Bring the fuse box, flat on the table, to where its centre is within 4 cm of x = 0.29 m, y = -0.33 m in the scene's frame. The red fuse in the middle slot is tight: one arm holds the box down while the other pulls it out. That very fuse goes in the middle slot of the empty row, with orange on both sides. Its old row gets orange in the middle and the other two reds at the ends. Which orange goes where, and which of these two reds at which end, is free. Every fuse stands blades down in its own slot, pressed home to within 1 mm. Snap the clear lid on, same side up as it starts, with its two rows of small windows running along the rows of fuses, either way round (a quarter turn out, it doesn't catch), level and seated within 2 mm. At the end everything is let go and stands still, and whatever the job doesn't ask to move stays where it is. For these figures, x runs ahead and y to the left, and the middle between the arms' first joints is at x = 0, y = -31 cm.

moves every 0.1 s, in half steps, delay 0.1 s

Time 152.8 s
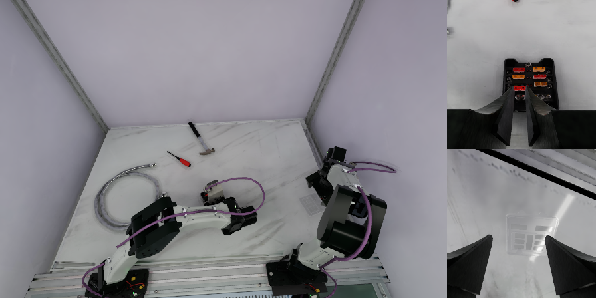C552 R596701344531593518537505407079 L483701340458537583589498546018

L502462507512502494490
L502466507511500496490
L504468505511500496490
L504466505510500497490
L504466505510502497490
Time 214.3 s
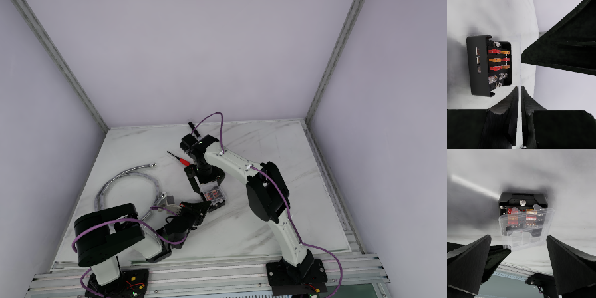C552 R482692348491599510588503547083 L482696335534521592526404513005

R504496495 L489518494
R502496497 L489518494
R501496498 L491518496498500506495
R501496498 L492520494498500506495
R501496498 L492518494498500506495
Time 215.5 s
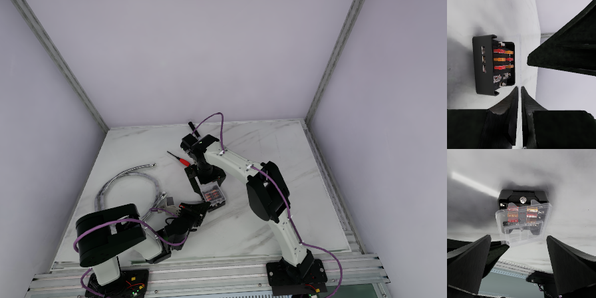C552 R483692347491599509589504546083 L481697334532523592527405514005

L498502499
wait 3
L502498501
L504498501499502502495
L506498502498502503495
L506498502
L506498502
L506496502
L506496502
L506498502
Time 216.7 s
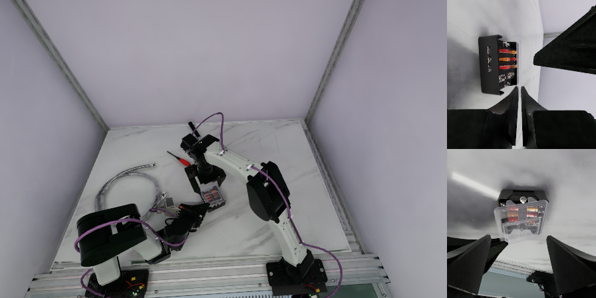C552 R483692347491599509589504546083 L480698334532524592528405515005

L506498502
L507498500
L509498502
L509498502
L506498502
L506498502
L508498503
L509498502
L509498502
L509498502
L506498502
L508496503
L509498502
L509498502
L509496502
L508496503
L508496503
L509496502
L509496502
L507498500
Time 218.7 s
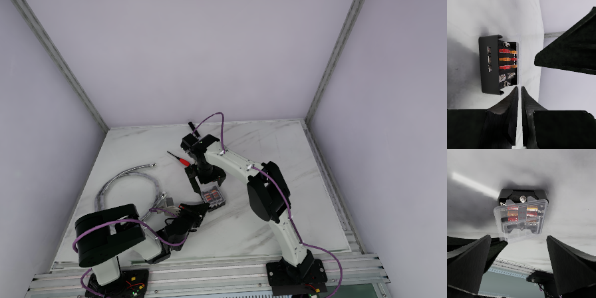C552 R483692347491599509589504546083 L480698334532524592529406515005

L507498500
L507498500
L509498502
L508498503501502498495
L508498503502502497495
L509496504
L510498503
L509498502
L509498502
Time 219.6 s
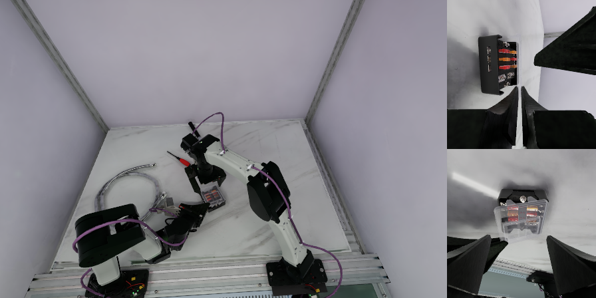C552 R483692347491599509589504546083 L481698334532524592529405515005

L509498502
L509498502
L509496502
L508498503
L509498502
L509498502
L509498502
L508498503
L509498502
L509498502
L509498502
L509498502
L509498502
L509496502
L509496502
L509496502
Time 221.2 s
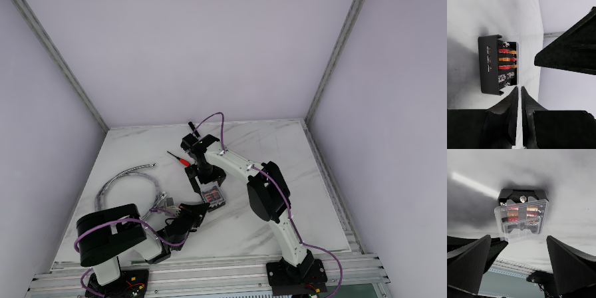C552 R483692347491599509589504546083 L481698334532524592528405515005

L509496502
L509496502
L509498502
L506498502
L503496500
L502496501
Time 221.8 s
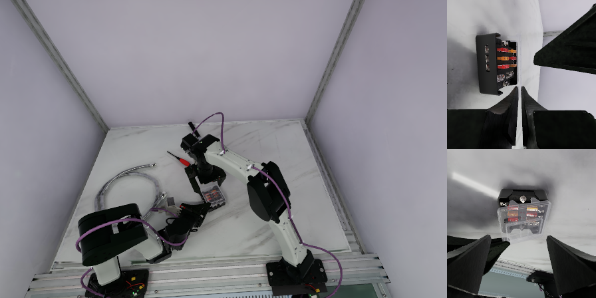C552 R483692347491599509589504546083 L482698334533524591528405514005

hold
L499498502
L498496503
L496496505
L496496505
L494496505
L494496505
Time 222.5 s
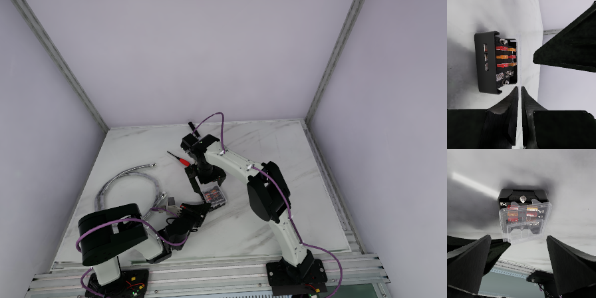C552 R483692347491599509589504546083 L482698334534524591529405514005

L492496507
L492496507
L492496507
L492496507
L492496507
L492496507
L492496507
L494496505
L496498502
hold
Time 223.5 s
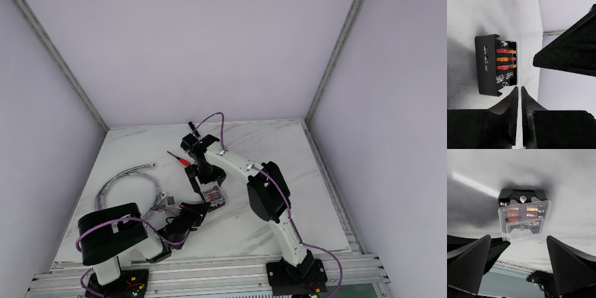C552 R483692347491599509589504546083 L482698334534524591528405514005

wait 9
L496498499
L496500499
L494500498
L494500498
L494502498
L494502498
L494502498
L494502498
L494502498
L494502498
L494502498
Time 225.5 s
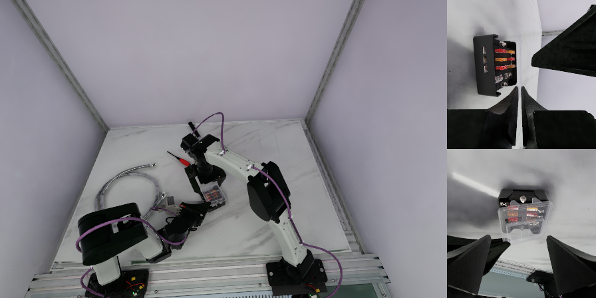C552 R483692347491599509589504546083 L482698334534523591528405514005

L496500499
hold
hold
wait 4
R503506500498500499460 L499498502500500500514
R506510499498498499460 L499498502500500500508
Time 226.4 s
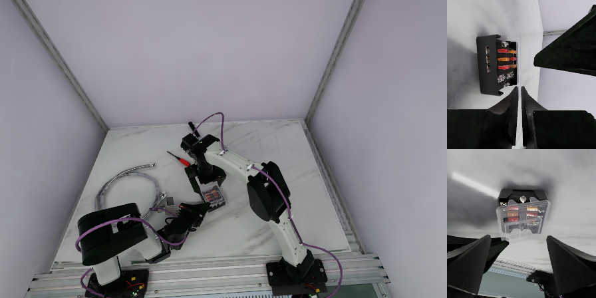C552 R483692347491599509589504546078 L481698334534523591528405514005

R506514499497498498472 L500498500500500500507
R507518498 L500502500500500500506
R506520499495500496500 L501502498499500502508
R504522498495498496500 L501504498499500502506
R503524500495498496500 L501504498499500502510
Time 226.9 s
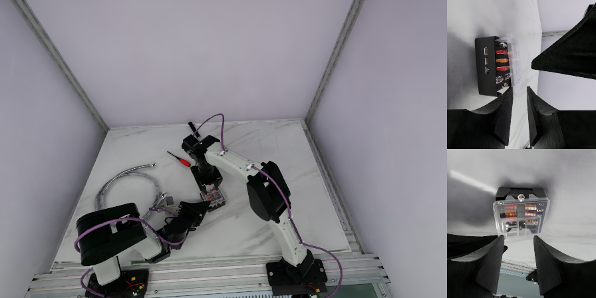C552 R484693346493599507589503546044 L481698334533523591528405514021

R501530498495498494500 L501506498499500502509
R502532497495498494500 L501506498499502502507
R504538498493498492500 L501506498499502502509
R504540498493498492500 L501506498499502502509
R504540498493498492500 L502506497499502502506
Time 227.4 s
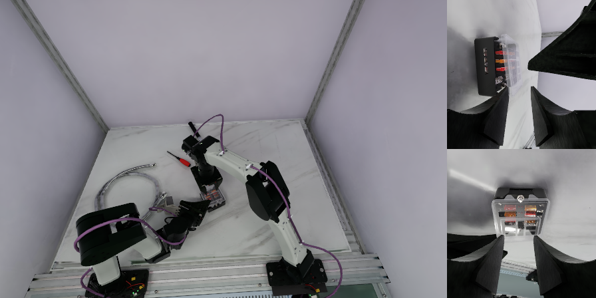C552 R484694346494600507589503546044 L481697335533523592527405514035

R505540496492498491500 L502506497499502502510
R505540496492498491500 L502504497499502502509
R502538497493498492500 L502504497499502502507
R501538498493498492500 L502506497499502502509
R501536498495498494500 L502506497499502502509
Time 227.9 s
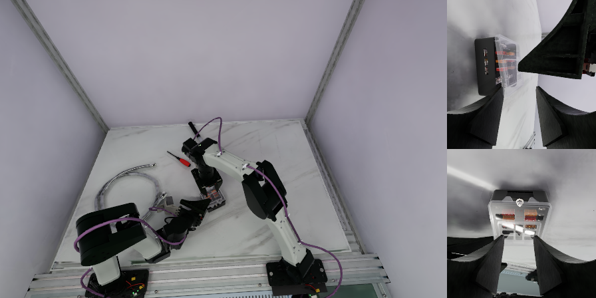C552 R484698346496600504589502545044 L481697335533523592527405514049

R503534500495498494500 L502506497499502502506
R503534500495498494500 L502506497
R501536498495498494500 L502506497
R501536498493498492500 L502506497
R503538500495498494500 L502506497
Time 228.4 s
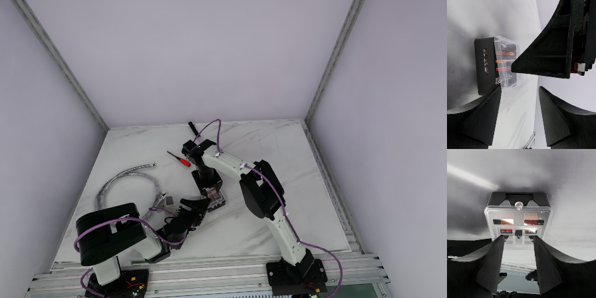C552 R485701345498600502589501545044 L481697335533523592527405514056

R502536501495498494500 L502506497
R502536501496498495500 L502506497
R502540501496498495500 L502504497
R502546501495498494500 L502504497
R504550501496498492500 L502504497
R500500500500500500500 L500500500500500500500
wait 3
L498500493
L496500489
L496500489
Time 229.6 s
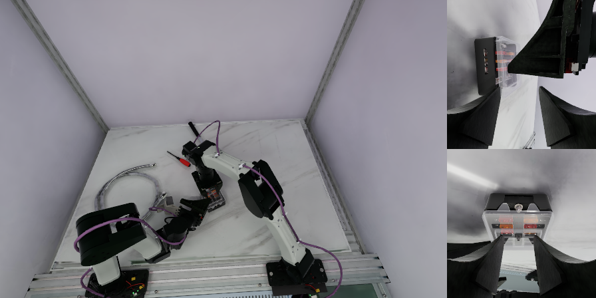C552 R485702345499600501589500545044 L480697334533523592527405514056

L494502485
L492502484
L494502485
L494502485
L493502482
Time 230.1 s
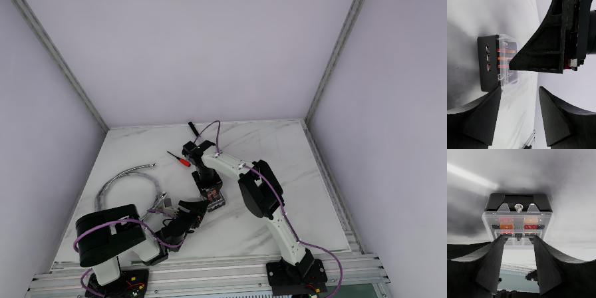C552 R485702345499600501589500545044 L479697333533522592527405513056

L494502485
R502508501 L495498486
R502514501500500497500 L493494490
R502516501 L493494490
R503522500 L494494488
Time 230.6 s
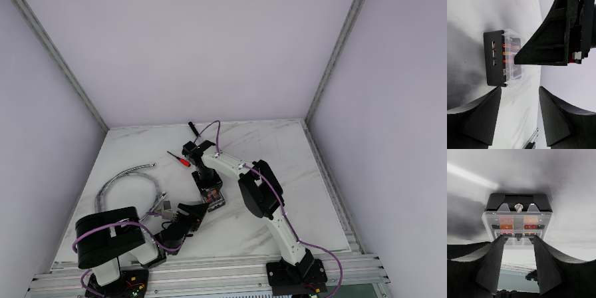C552 R485702345499600501589500545044 L478699330534523591529405513056

R504528501498500496500 L494494488501496496500
R504530501 L494494488
R504532501498500493500 L495492494499496494500
R504538501498500493500 L498488499500496493500
R504540501498500493500 L499488502500496493500
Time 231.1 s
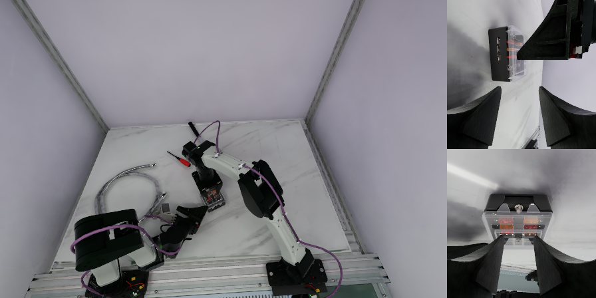C552 R485702345499600501589500545044 L478699328534524591531406514056

R507546500496500492500 L499492502501496496500
R507552500496500492500 L499492502501496496500
R507552500496500492500 L500492500501496496500
R507552500497500490500 L500492500501496496500
R510558500496500489500 L500492500501496496500
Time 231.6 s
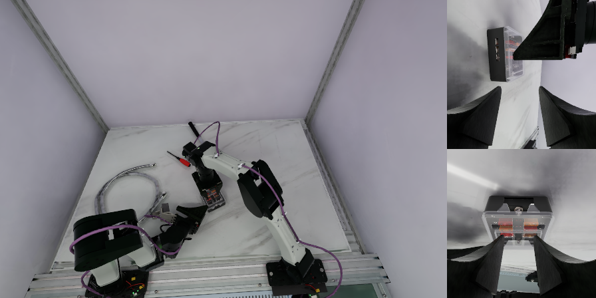C552 R485703345499600501589500545044 L478699328534523591530405513056

R510560500496500489500 L500492500
R510566500496500489500 L500492500
R511572499494500488500 L500492500
R511572499494500488500 L500492500
R513578500495500486500 L500492500
R514584498494500485500 L500494500
R514586498494500485500 L500494500
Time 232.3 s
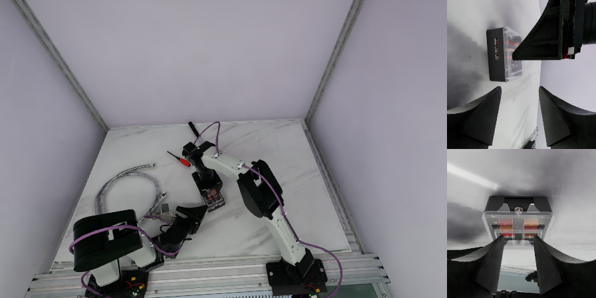C552 R485703345499600501589500545044 L478698328533523592529405513056

R500500500500500500500 L500500500
hold
R500500500
hold
R498480503505500504500 L505486496502502497500
R495458506508500509500 L510472493503504492500
R494438508513500513540 L514458491505506486500
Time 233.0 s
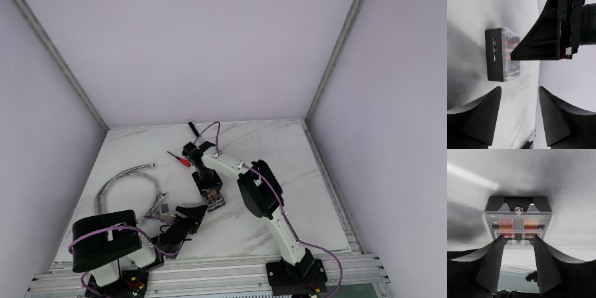C552 R485703345499600501589500545044 L478697327533522592527405513056

R491418508518500516540 L516450489507506485500
R490406510518500519528 L514456488505506486500
R493404510518500519500 L514458488505506486500
R496432505513500513500 L509472492503504492500
R498456503508500509500 L505486496
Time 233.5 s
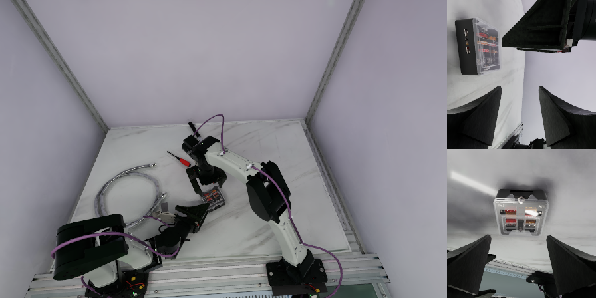C552 R483693347491599509589504546083 L481688326538514592518402508056

R500472500505500504500 L502498497
R500478500 L501504498
R500478500 L501506498
R500478500 L501506498
R500478500 L501506498
R500478500 L501506498
R499478502 L501506498
R498480503 L501506498
R498482503 L501506498
R498484503 L501504498
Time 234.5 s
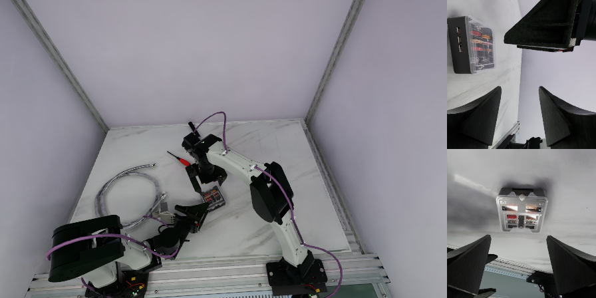C552 R483690347490599510589505546083 L481686325538513592516402507056

R498486503 L501504498
R498486503 L501504498
R499486504
R499486504
R499486504
R498488503
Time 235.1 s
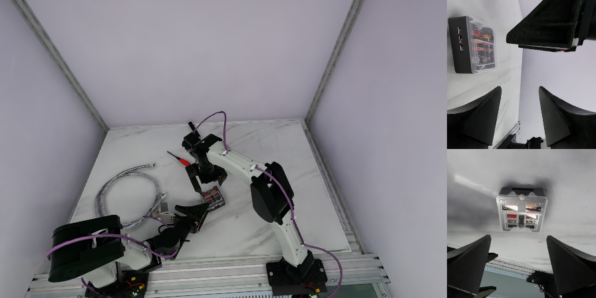C552 R483690347489599511589505546083 L481686325538513592516402507056

R498488503
R498488503
R498490503
R498490503
R498490503
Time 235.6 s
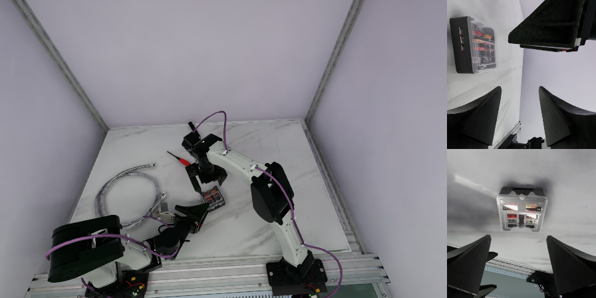C552 R483689347489599511589505546083 L481687325538514592517402508056

R499490504
R499490504
R498490503
R498490503
R498490503
R499490504
R498490503
R498490503
R499492502
R500494503
R500494503
R500494503
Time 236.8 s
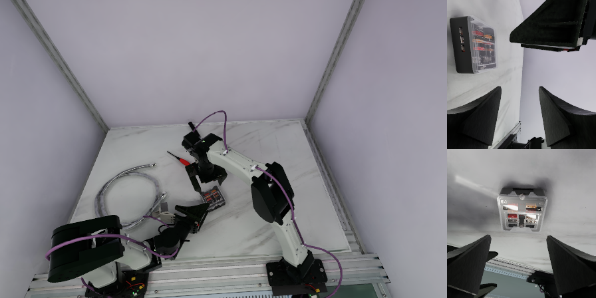C552 R483689347489599511589505546083 L481687325538514592517402508056

done
